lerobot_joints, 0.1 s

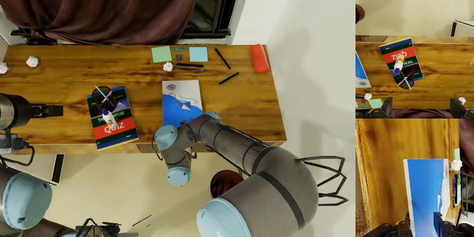R joints 120 -67 114 -5 120 -66, 469 -36 48, 81 -11 -58, 57 -7 82, 38. L joints 73 -127 112 -102 -83 -15, 363 369 419, 47 -1 -88, 1 100 -1, 87. Camera 64 18 1011, 42 -2 -91, -1 -100 2
{"right_j1.pos": 119.7, "right_j2.pos": -67.3, "right_j3.pos": 113.7, "right_j4.pos": -4.6, "right_j5.pos": 119.6, "right_j6.pos": -66.4, "right_grip.pos": 43, "left_j1.pos": 73.0, "left_j2.pos": -127.3, "left_j3.pos": 112.2, "left_j4.pos": -101.8, "left_j5.pos": -82.6, "left_j6.pos": -14.7, "left_grip.pos": 100}

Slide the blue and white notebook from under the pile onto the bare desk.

{"right_j1.pos": 117.9, "right_j2.pos": -66.6, "right_j3.pos": 110.0, "right_j4.pos": 7.4, "right_j5.pos": 114.1, "right_j6.pos": -63.4, "right_grip.pos": 47, "left_j1.pos": 73.0, "left_j2.pos": -127.3, "left_j3.pos": 112.2, "left_j4.pos": -101.8, "left_j5.pos": -82.6, "left_j6.pos": -14.7, "left_grip.pos": 100}
